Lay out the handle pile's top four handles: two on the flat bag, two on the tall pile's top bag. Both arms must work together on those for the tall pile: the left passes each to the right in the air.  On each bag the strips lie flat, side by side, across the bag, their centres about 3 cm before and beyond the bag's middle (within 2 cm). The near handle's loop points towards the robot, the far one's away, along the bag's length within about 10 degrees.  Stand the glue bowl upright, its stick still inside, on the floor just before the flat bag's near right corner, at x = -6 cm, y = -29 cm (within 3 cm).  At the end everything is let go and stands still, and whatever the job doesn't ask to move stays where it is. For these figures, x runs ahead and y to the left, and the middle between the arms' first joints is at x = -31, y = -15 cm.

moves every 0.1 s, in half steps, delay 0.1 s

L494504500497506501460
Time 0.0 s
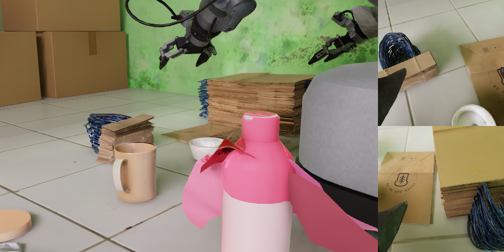C513 R592525550442560555568499574101e701447454 L494526511462559571588498548101e565471378

L487508500496514501460
L466514499490528503469e391488478
L452518498485538505488e353478477
L438526495480548510500
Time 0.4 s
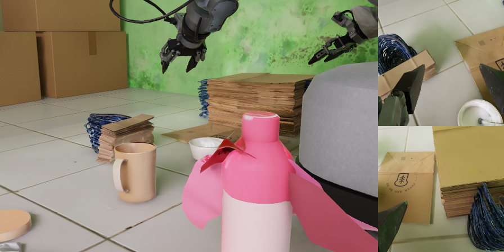C513 R592525550442560555568499574101e701447454 L491528511473563573594500534062e551469376

L437530497478554507500
L428532494476554508500
L426534493476554508500
L428534494476554506500
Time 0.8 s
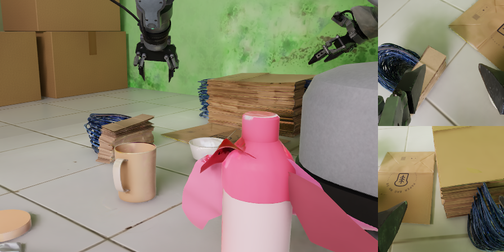C513 R592525550442560555568499574101e701447454 L480534510499573568600507494061e518460378

L425534490476554506500
L431530492480548508500
L436526494483542507500
L456520497486528504500
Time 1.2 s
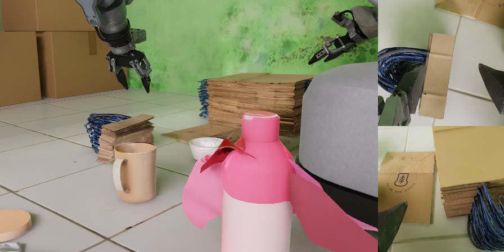C513 R592525550442560555568499574101e701447454 L468540508519583553589508455061e498453392

L468510501490516503500
L487506500496508501500
L495502502
hold
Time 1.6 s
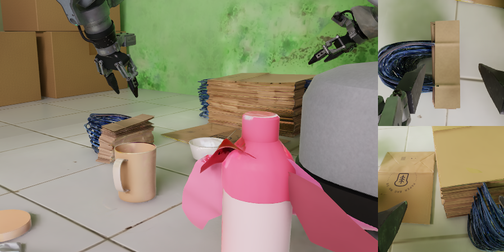C513 R592525550442560555568499574101e701447454 L462542508523586545583506445061e493452401

hold
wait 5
L500524506
L499548510
L500566511
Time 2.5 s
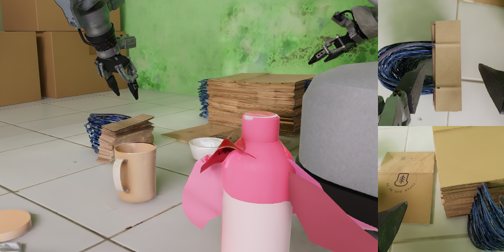C513 R592525550442560555568499574101e701447454 L463545509524586546583507444061e493454403

L496570511
L497558509
L496544505500500500500
L493526502
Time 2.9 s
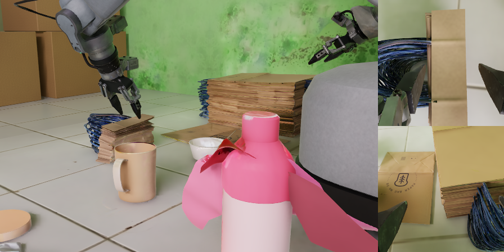C513 R592525550442560555568499574101e701447454 L463557512524586545583506444061e495458410

L495518502
L495508502
L497502501
hold
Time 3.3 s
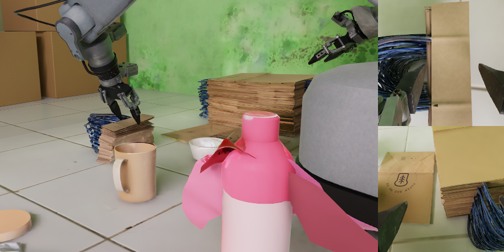C513 R592525550442560555568499574101e701447454 L463560512524586545583506444061e495459412

hold
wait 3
L498500499500500500471
L498500499500500500471
L498500499500500500481
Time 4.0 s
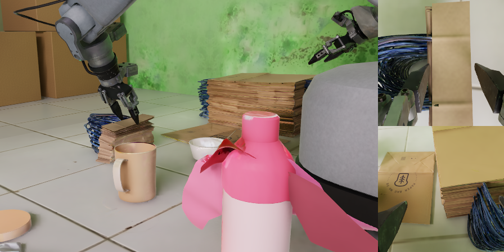C513 R592525550442560555568499574101e701447454 L463560512524586546583506444048e495459412

L498500499500500500490
L498500499500500500490
L500500500500500500490
L500480500
L500460500
L500450500
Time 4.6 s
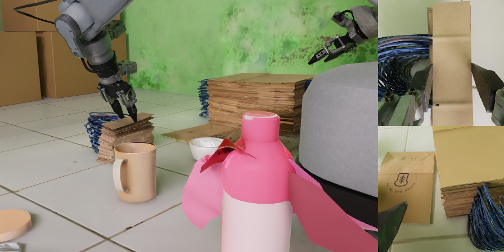C513 R592525550442560555568499574101e701447454 L462558512524586545583507444043e495459411

L508454496
L510476497
L507494498
L508506494
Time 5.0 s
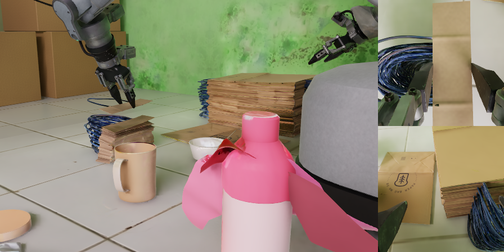C513 R592525550442560555568499574101e701447454 L462550513523586546583507444043e493456408

L508506494
L508506496
L506504496
L505504498
L503502497
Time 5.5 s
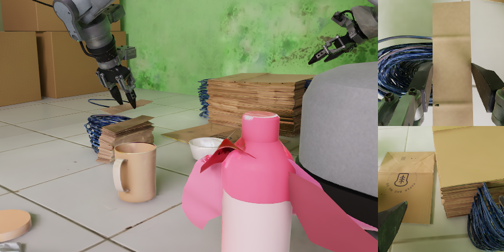C513 R592525550442560555568499574101e701447454 L462550512524586546583507444043e494456408

hold
hold
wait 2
L512498508
L521496518
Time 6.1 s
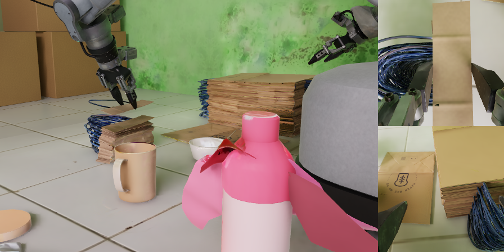C513 R592525550442560555568499574101e701447454 L463550512524586546583506444043e494457408

L549492541500506500490
L571490557500510500490
L590492575502512501490
L590492581502512501490
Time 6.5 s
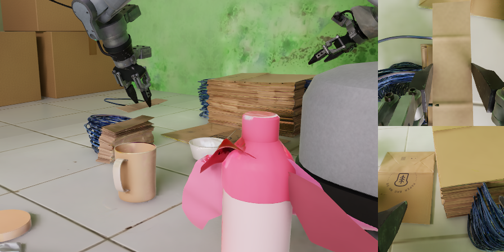C513 R592525550442560555568499574101e701447454 L474550520526586544581505441043e496459411

L592504582502514501490
L588510582502512501490
L587522578499510502490
L584532574499512502490
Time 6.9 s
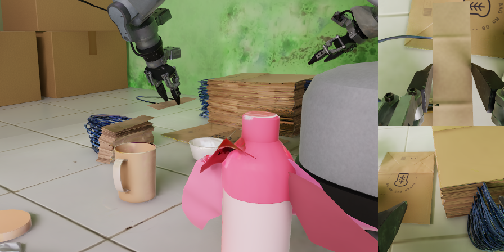C513 R592525550442560555568499574101e701447454 L493552535530586541576505435043e500464421

L582540574500512500490
L575548571500510500490
L572556566499508502490
L569560563499508502490
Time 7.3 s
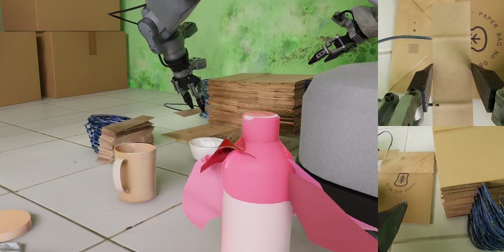C513 R592525550442560555568499574101e701447454 L511561549533586539570505429043e506469436

L555564549499506502490
L537568539497504501490
L515562518
L501552509
